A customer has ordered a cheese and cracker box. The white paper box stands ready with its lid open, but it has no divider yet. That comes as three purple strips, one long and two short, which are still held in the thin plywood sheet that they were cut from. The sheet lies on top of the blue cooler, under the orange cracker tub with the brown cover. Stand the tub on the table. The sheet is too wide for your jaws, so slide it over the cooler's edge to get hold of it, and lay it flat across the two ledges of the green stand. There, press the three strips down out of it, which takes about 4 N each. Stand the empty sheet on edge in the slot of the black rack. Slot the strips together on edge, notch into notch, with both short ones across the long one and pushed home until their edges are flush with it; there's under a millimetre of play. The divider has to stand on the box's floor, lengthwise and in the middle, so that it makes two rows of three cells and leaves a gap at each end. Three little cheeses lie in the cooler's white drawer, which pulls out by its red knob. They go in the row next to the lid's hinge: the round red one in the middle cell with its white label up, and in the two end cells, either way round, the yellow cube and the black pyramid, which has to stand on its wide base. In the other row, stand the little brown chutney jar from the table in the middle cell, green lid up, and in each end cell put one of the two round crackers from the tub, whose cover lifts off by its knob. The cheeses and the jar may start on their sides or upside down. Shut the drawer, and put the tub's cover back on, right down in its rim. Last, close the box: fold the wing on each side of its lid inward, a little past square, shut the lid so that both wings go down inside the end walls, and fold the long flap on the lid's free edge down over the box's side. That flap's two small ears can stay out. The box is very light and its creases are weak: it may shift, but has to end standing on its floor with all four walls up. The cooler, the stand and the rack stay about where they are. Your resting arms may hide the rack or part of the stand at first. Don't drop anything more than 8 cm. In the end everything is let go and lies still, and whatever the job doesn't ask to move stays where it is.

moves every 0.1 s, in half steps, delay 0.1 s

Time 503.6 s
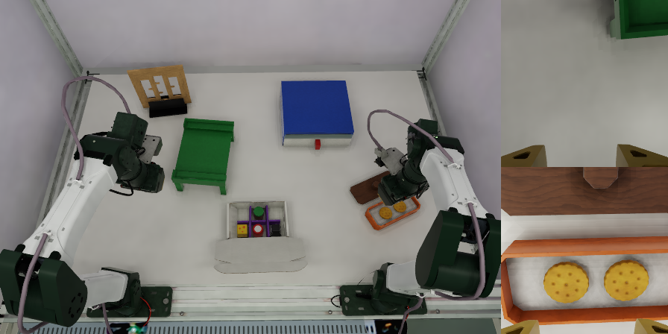C561 R590720351500600508592496540040 L437705355504597525598500483031

R489518479494496506500
R489524483492496505500
R490524487493496504500
R492524491494496501500
R495524492494498501500
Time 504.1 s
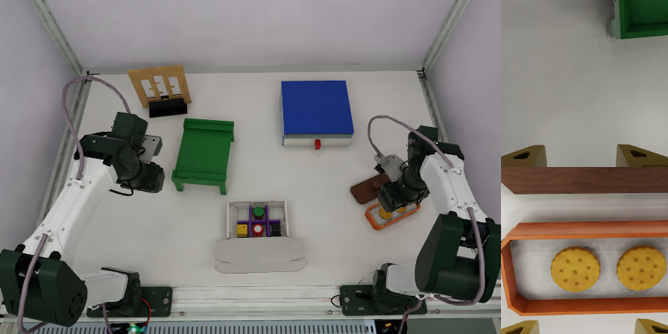C561 R590723348500600504591499541040 L437705355504597525598500483031

R494522494494498499500
R494524494
R494518494
R497512495
R497506495
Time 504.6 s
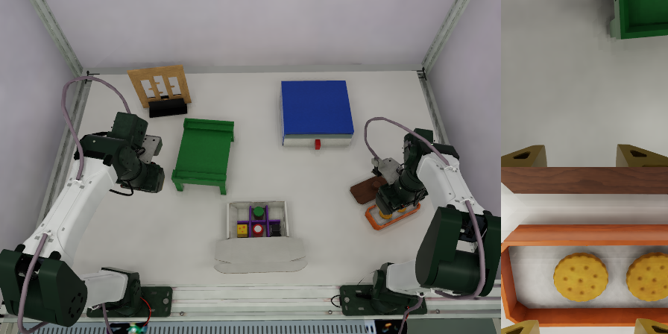C561 R589726348500600502591500542040 L437705355504597525598500483031

R496506493
R496506493
R496506493
R497506492
R496506493
R495506492
R495506492
R496506490
R496506490
R497506492
R497506492
R497504492
R497506492
R497506492
R497506492
R496506490
R497506492
R496504493
R497502495
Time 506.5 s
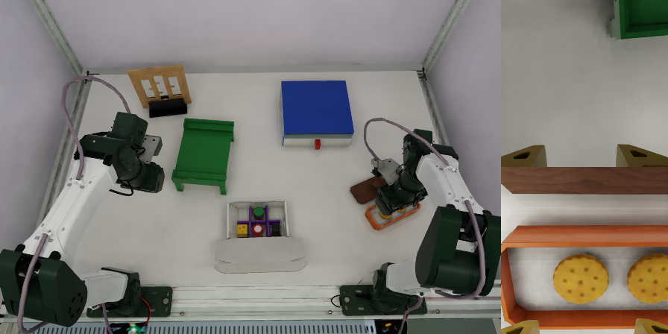C561 R589727348500600502591500542040 L437705355504597525598500483031

R497502495
R497502495
R497502495
R497510495
R495518496
R494524499
R497526502
R498528504
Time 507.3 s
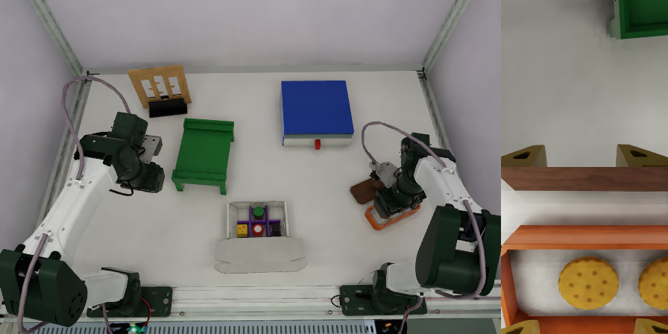C561 R588730347500600501591500542041 L437705355504597525598500483031

R499528506
R499518506
R501516506
R500516504
R501518502
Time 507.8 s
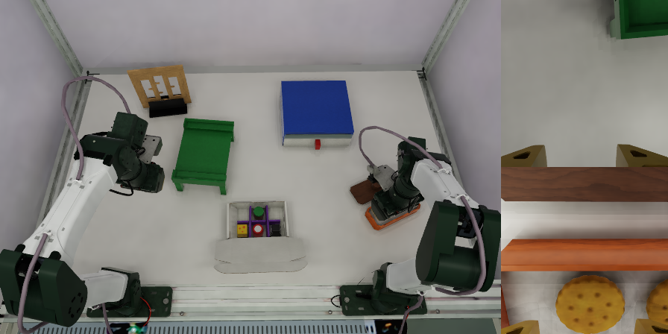C561 R588734347500600501591500542041 L437705355504597525598500483031

R500518500
R499518503
R499518503
R501512502
R499506503
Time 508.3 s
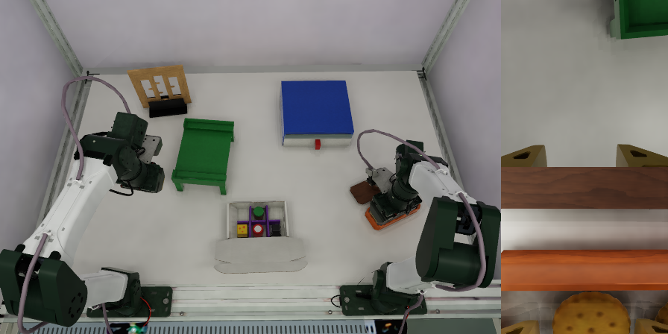C561 R588737347500600501591500542041 L437705355504597525598500483031

hold
hold
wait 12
R500500500498500501495
R502500499498500501495
R502500499498500501495
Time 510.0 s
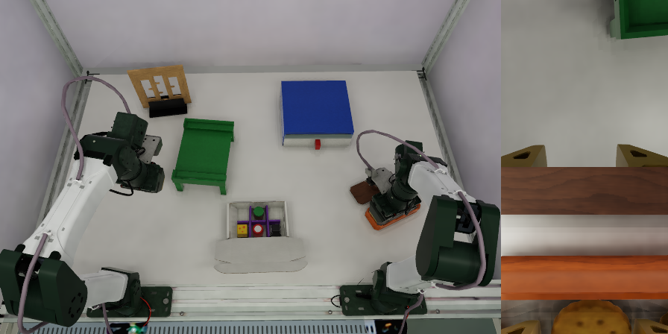C561 R588737347499600501591500542037 L437705355504597525598500483031

R502500499500500500495
R503500501500500500495
R503500501500500500495
R503500501500500500495
R503500501499500498495
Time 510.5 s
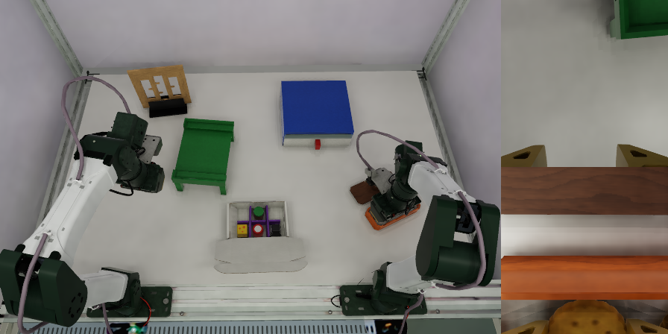C561 R588737347499600501591500542031 L437705355504597525598500483031

R503500501499500498495
R503500501500500500508
hold
hold
hold
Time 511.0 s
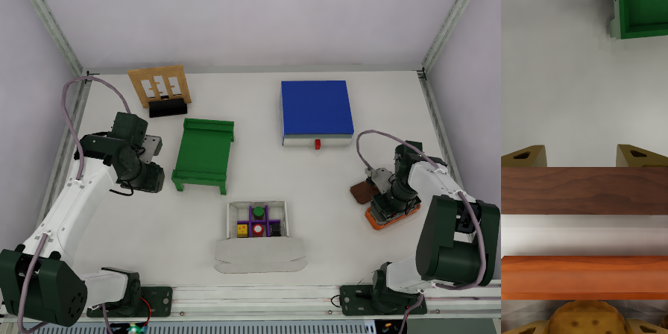C561 R588737347499600501591500542031 L437705355504597525598500483031

R503480501
R503458501
R501414502507500503500
R499374503515500505500
R468362501519502507500
R435370491515506509500
R407416482505510511500
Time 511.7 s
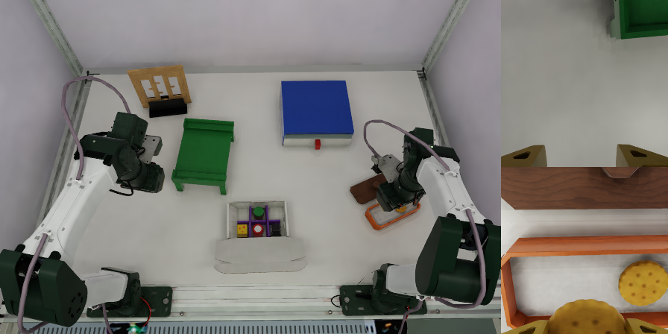C561 R586720350501599511591495541031 L437705355504597525598500483031

R393450479498514513500
R400470482497520511500
R427474489501522509500
R428470498503524508500
R424470502503524505500
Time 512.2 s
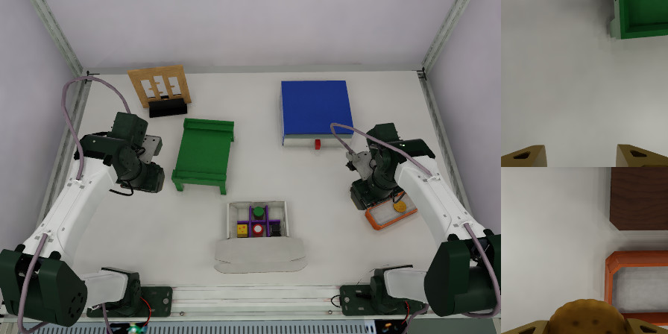C561 R568716347498600509592499538031 L437705355504597525598500483031

R411468504505522504500
R431476503502522503500
R437478501502524503500
R432476504503526501500
R417474507503522501500
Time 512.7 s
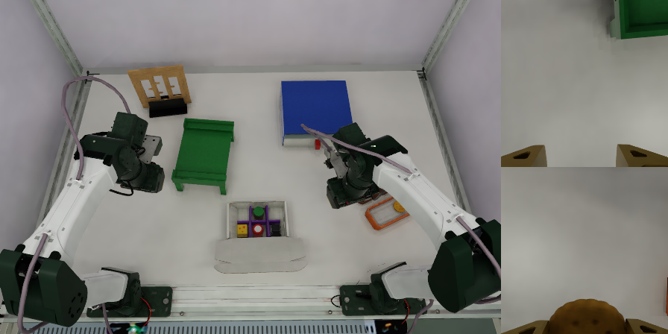C561 R552714347496600509595501532031 L437705355504597525598500483031

R433476506503520501500
R438476506503522501500
R435476505504522500500
R419474506504522500500
R435476505504520500500
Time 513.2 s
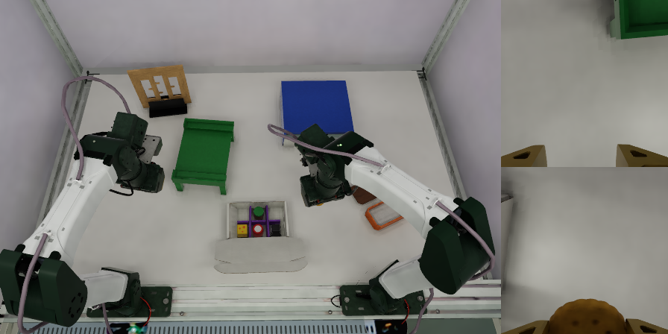C561 R536713347497600509597501525031 L437705355504597525598500483031

R437478504503520501500
R434476503503520501500
R420476505503520501500
R437478504503518501500
R440478502502518499500
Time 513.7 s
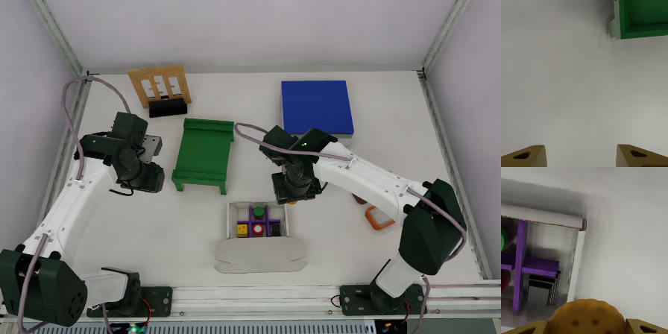C561 R520712348496599509598502517031 L437705355504597525598500483031

R437478501502518496500
R421476502503518498500
R439480500502516499500
R444484497501516497500
R441484499500518496500
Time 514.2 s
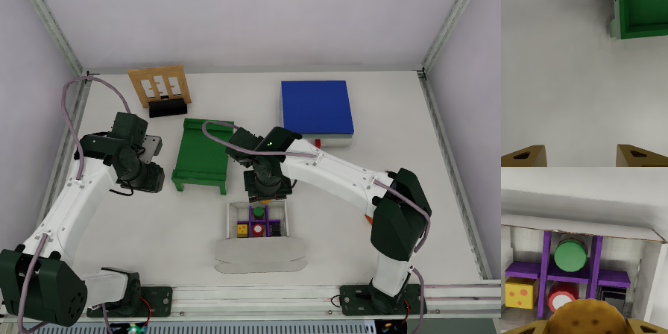C561 R506711348496599510599503510031 L437705355504597525598500483031

R429484499500516496500
R447488498500514496500
R471504495495512496500
R485514495491510494500
R483520496490508495500
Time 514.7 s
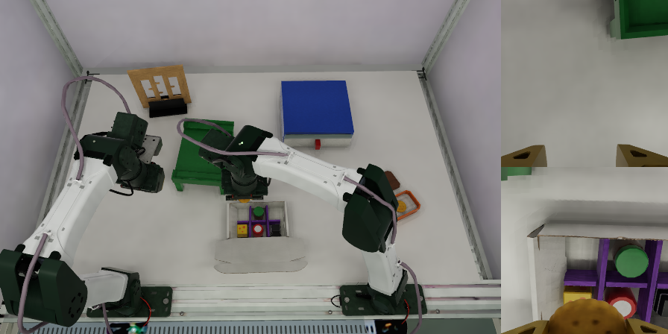C561 R494712349498600509600502503031 L437705355504597525598500483031

R482514494492506498500
R489512490490504499500
R493506488491502501500
R494508490490502504500
R494512490490502504500
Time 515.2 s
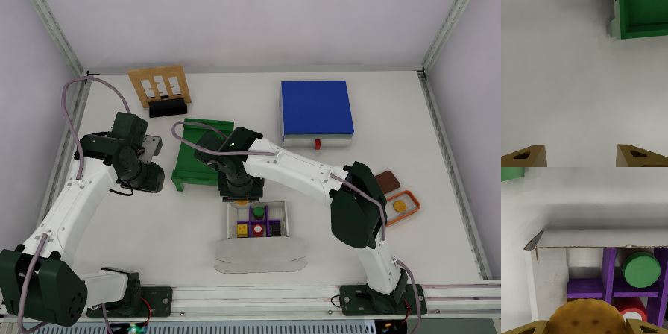C561 R493716349501600506600499501031 L437705355504597525598500483031

R495514492489502502500
R496520493489502502500
R496522493489502502500
R496516493491500501500
R497510495492500503500
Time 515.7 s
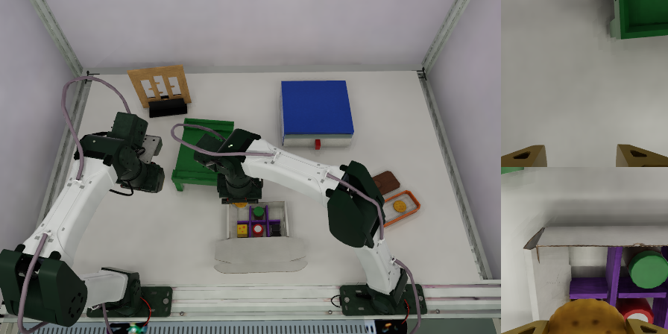C561 R492719348501600503600499501031 L437705355504597525598500483031

R498506497494500501500
R498504497
R500504496
R500504496
R500504496
R500504496
R500504496
R501504497
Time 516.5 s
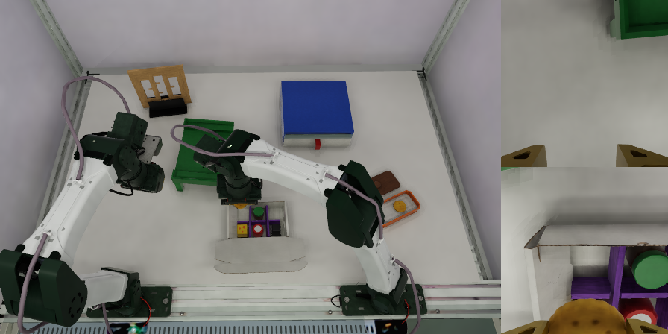C561 R492719348500600502600500501031 L437705355504597525598500483031

R502504499
hold
hold
hold
hold
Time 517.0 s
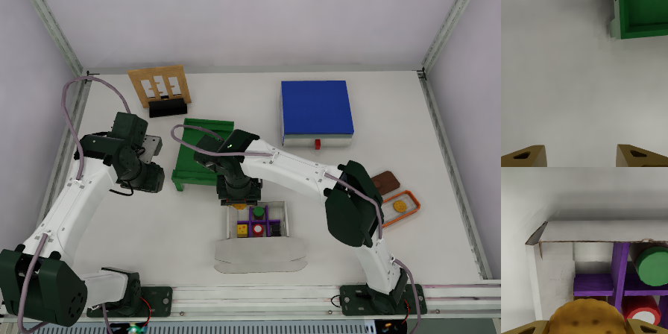C561 R491719348500600501600500501031 L437705355504597525598500483031

hold
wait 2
R498504501501498502500
R496508500
R494518501
R490524504
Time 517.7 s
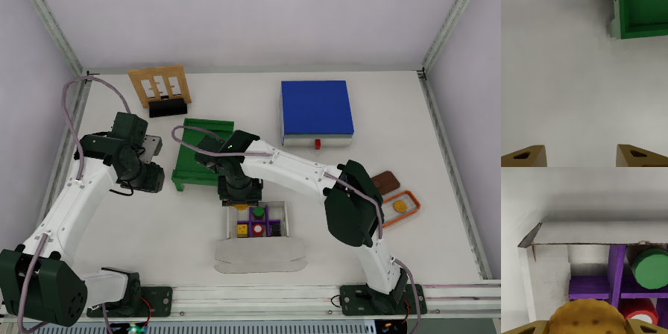C561 R492721347500600500600500501031 L437705355504597525598500483031

R490530504
R492532505
R490520506503500505500
R489516505504500507500
R489514505504500507500
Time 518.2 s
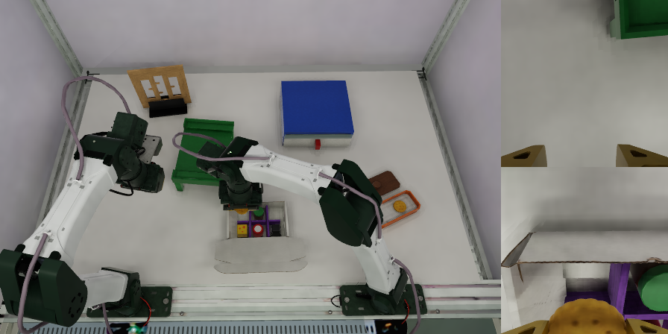C561 R492727347501600500600499501031 L437705355504597525598500483031

R490514504503500505500
R489506505503500505500
R490504506
R494506501
R499510498500500500500
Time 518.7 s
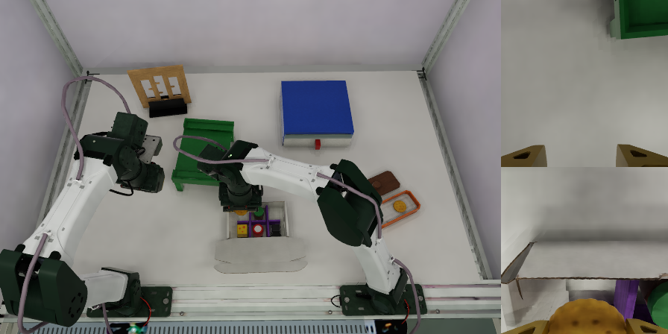C561 R492730347500600500600500501031 L437705355504597525598500483031

R499508498
R496502500
R496502500
R496500500
R496500500
R496500500
R494500501
R496498500
R496498500
R496498500
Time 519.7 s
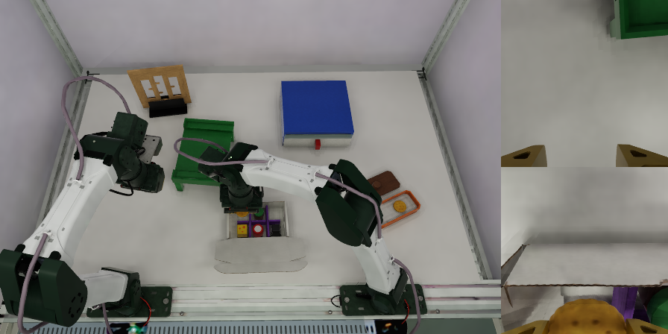C561 R492731347500600500600500501031 L437705355504597525598500483031

R496498500
R496498500
R496498500
R496498500
R496498500
hold
hold
R498498501500500500514
R498498501500500500508
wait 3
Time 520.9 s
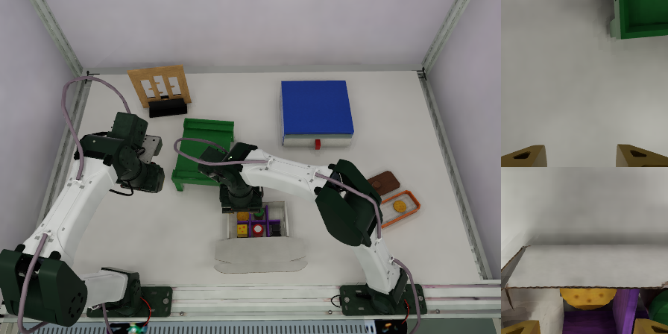C561 R492731347500600500600500501040 L437705355504597525598500483031

hold
R498496501
R497496499
R498496501
R498496501
R498496501
R498496501
R498496501
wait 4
R502492499
R502482499
R501474497
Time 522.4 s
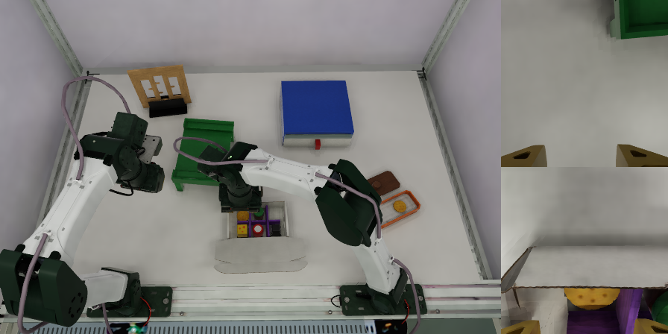C561 R491730348499600501600501501040 L437705355504597525598500483031

R504472495
R507442496506500499500
R510414494512500497500
R540398496518496498505
R572394498522494498505
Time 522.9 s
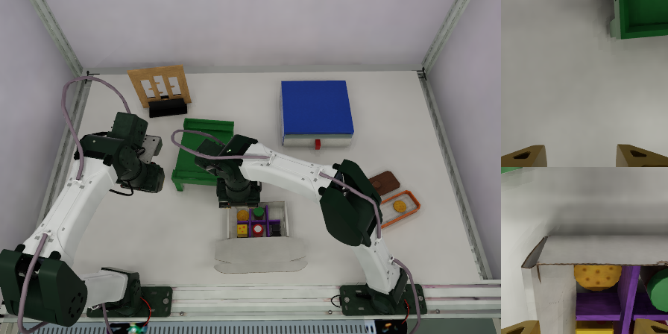C561 R491722348498600502600502502041 L437705355504597525598500483031

R600418499520490497500
R613450500514488496500
R617484507510488494500
R586498513510490494500
R575494515512488500500
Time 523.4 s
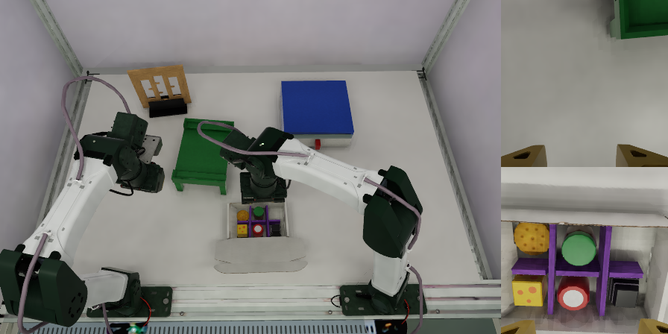C561 R509713346500600505600500506044 L437705355504597525598500483031

R572490517514486503500
R590490517514486503500
R568486514514488503500
R565488514515486505500
R569492513514484503500
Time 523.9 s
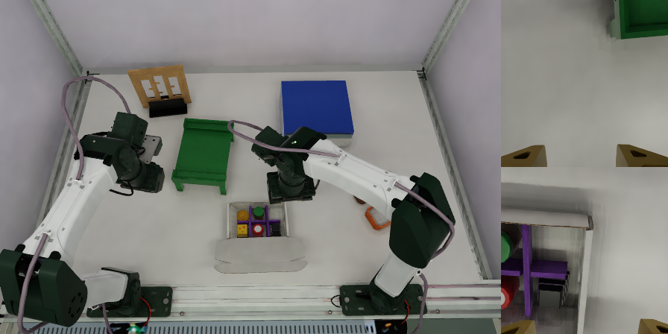C561 R522713348499600507599500512044 L437705355504597525598500483031

R590498512511486503500
R567494513511488503500
R563494510512486504500
R568496507512482504500
R587500507509484504500
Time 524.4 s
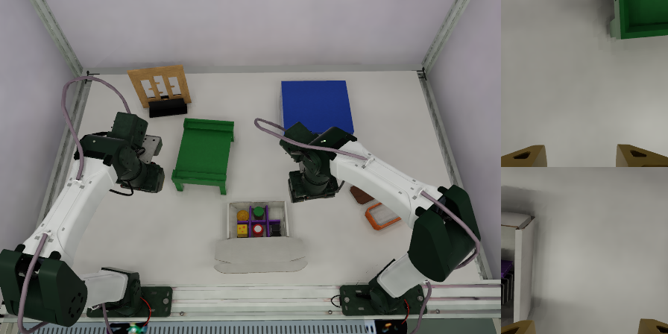C561 R537714349499600508599500517044 L437705355504597525598500483031

R564496505509486504500
R560496505509484504500
R565502502508482505500
R584502502508482505500
R560500503509484504500
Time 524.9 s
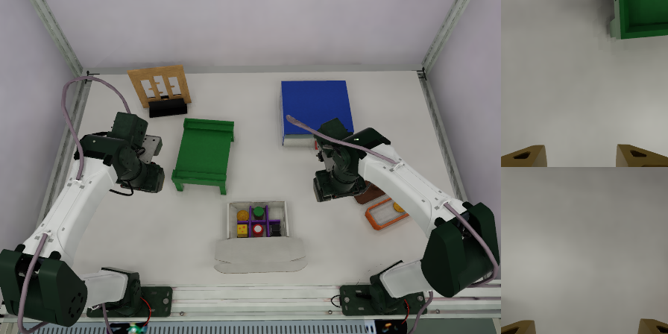C561 R553714351499600509598499520044 L437705355504597525598500483031

R556500503509480504500
R562502502508480505500
R581504502507482503500
R559502501508482502500
R554502500509478504500
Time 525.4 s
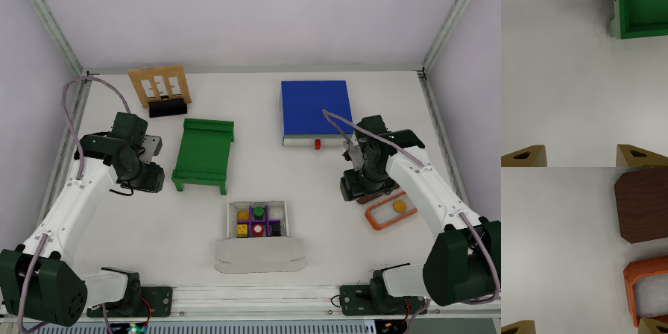C561 R568714351498600509597499524044 L437705355504597525598500483031

R561504500509478504500
R578504501509480504500
R555502501510482501500
R552502503510478501500
R559504504508478502500
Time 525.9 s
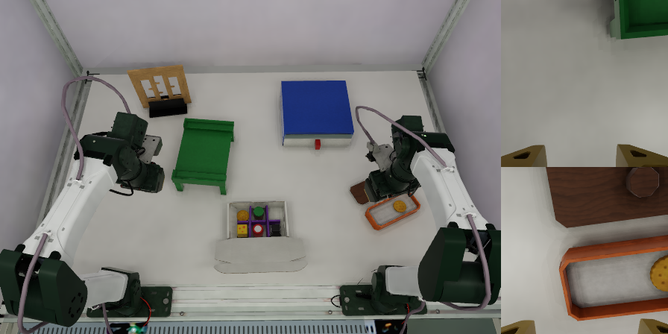C561 R581715351497600509595500532044 L437705355504597525598500483031

R579506505508480502500
R556506507508482502500
R545516512506480501500
R539520518504480500500
R546524516503486498500
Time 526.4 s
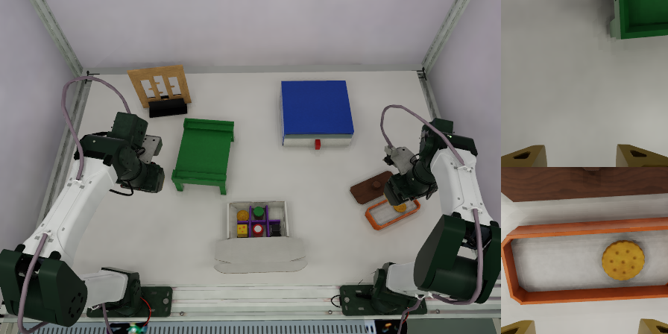C561 R594718350495600506593502537044 L437705355504597525598500483031

R539518518505488497500
R525516517506490494500
R515518517503492493500
R510520513502494492500
R508522509499496491500
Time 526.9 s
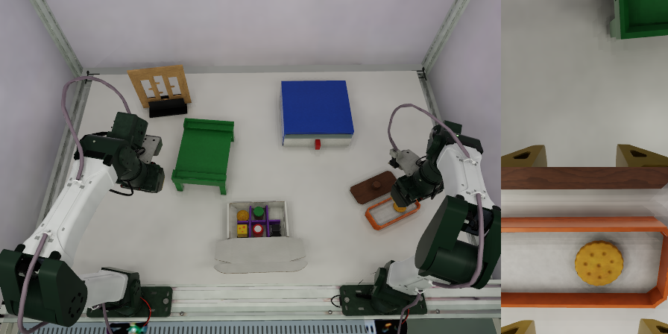C561 R598722352494600504591504541044 L437705355504597525598500483031

R509522506498496489500
R507524503496498490500
R506524501496498490500
R504524500496498490500
R503520498497498492500
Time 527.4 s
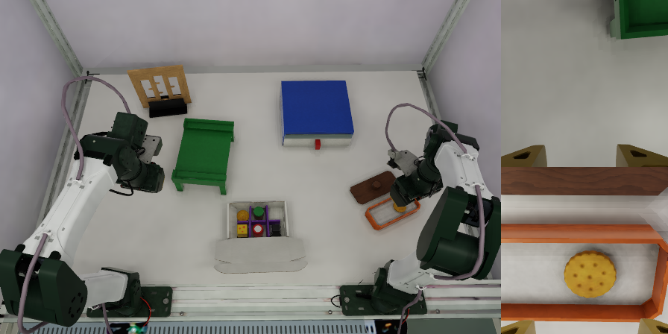C561 R599725353497600501591502542044 L437705355504597525598500483031

R501516494499500494500
R500514493
R499512494
R499512494
R500510496
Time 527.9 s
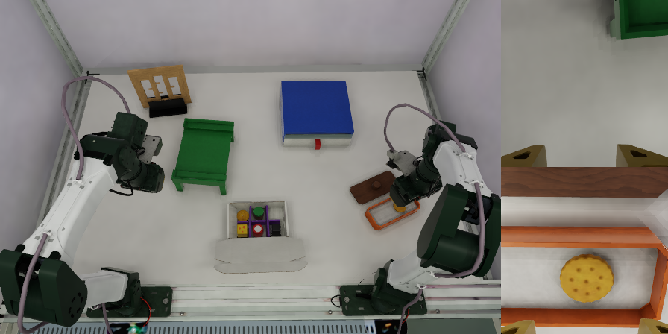C561 R599726353497600501591502542044 L437705355504597525598500483031

R501510494
R500510493
R500510493
R499510494
R500510493
R500510493
R500510493
R500510493
R500510493
R500508496
hold
R502498503
R501496502
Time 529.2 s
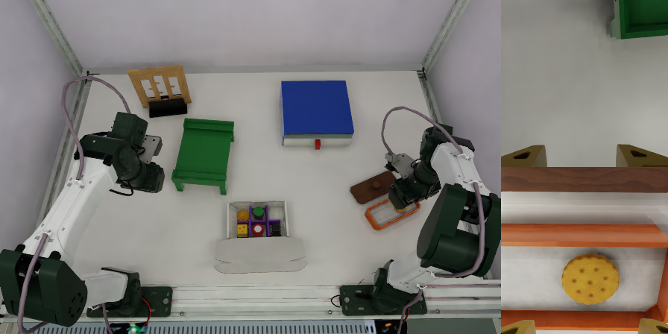C561 R599727352499600500591501542044 L437705355504597525598500483031

hold
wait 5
R501496502
R501496502
hold
hold
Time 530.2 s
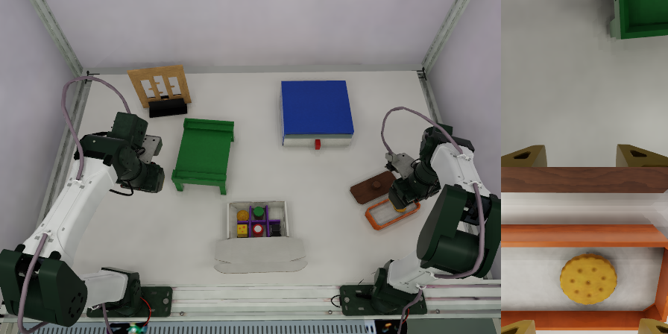C561 R599727352499600500591501542044 L437705355504597525598500483031

hold
R500508500
R500516500
R500524500
R502528503
R503528505
R503530505
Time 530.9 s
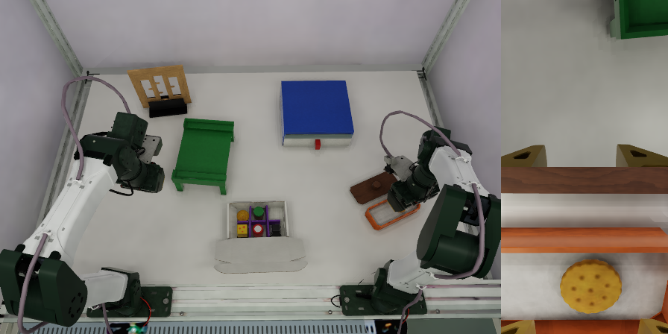C561 R599730352500600501591500542044 L437705355504597525598500483031

R502532503
R502532503
R501530502
R501530502
R500530500
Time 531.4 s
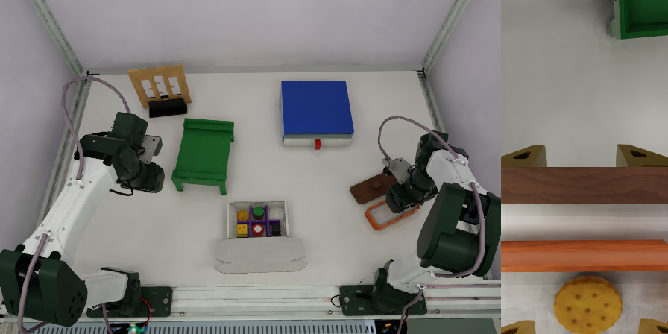C561 R599734352500600503591499542044 L437705355504597525598500483031

R502530499
R502524499
R500518500
R500516500
R501516497
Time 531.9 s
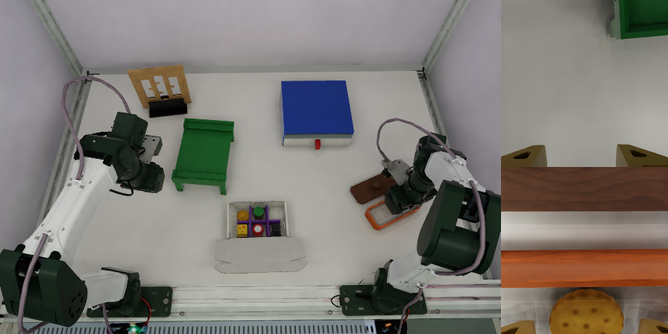C561 R599736353500600503591498542044 L437705355504597525598500483031

R501514497
R500516496494500501500
R500514496494500501500
R500514496494500501500
R500514496494500501500
R499514494494500501500
R500514496494500501500
R498512497
R498510497
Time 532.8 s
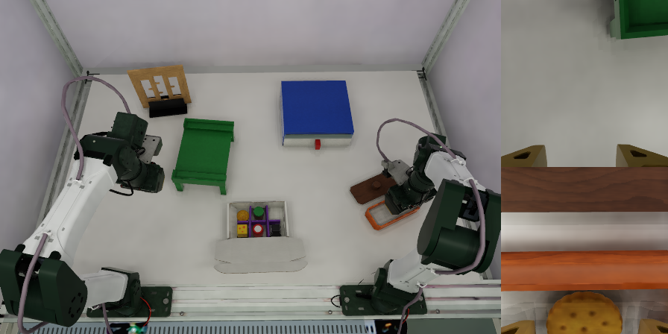C561 R599736353501600503591498542044 L437705355504597525598500483031

R498510497
R499510498
R499510498
R498510497
R498510497
R498510497
R499508498
R499508498
R499508498
R499506498
R499504498
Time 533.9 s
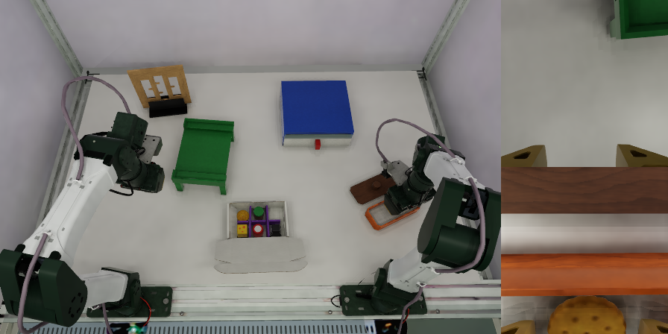C561 R599737352500600502591499542044 L437705355504597525598500483031

R501504497
R501506497
R501506497
R499506498
R499504498
R501506497
R501506497
R501504497
R499506498
R501506497
R501504497
R499504498
R499506498
R501506497
R501504497
R499504498
R499506498
R501506497
R501506497
R499504498
R499504498
R499506498
R501504497
R501504497
R499504498
R499506498
R501506497
R501504497
R499504498
R499506498
R499506498
R501504497
R501504497
R501504497
R499504498
R499504498
R501504497
R499504498
R499504498
R499504498
R501504497
R501504497498500501495
R499504498498500501495
R499502498498500501495
R499502498498500501495
R499502498498500501495
R499502498498500501495
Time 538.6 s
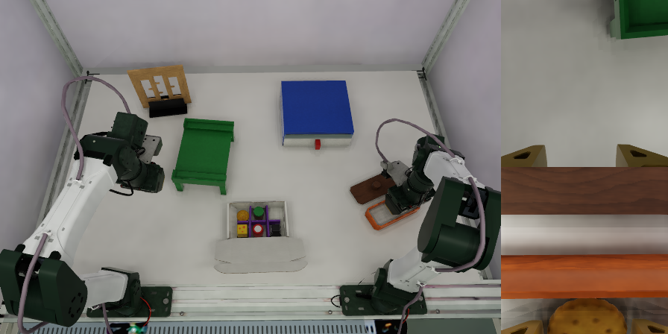C561 R599737352500600501591499542035 L437705355504597525598500483031

R499502498498500501495
R500502500498500501495
R500500500498500501495
R500500500498500501495
R500500500498500501495
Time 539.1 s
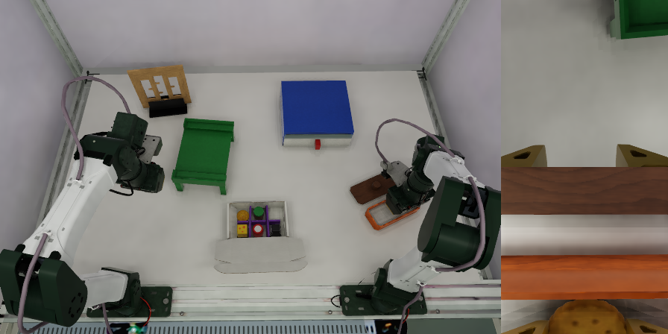C561 R599737352500600501591499542031 L437705355504597525598500483031

R500500500498500501508
hold
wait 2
R500480500501500502500
R500458500
R500416500508500505500
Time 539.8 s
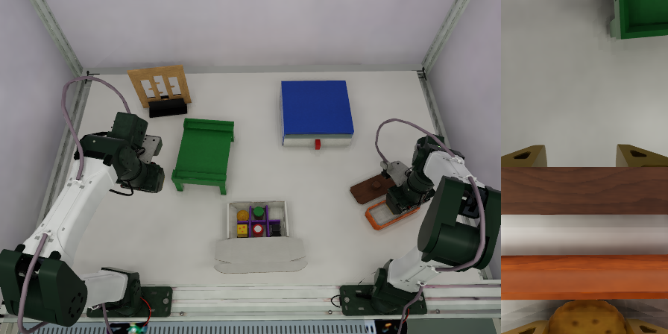C561 R599737352500600500591500542031 L437705355504597525598500483031

R501376502516500507500
R468360501520504506500
R434366492520506509500
R404412482510510513500
R390448479503514512500
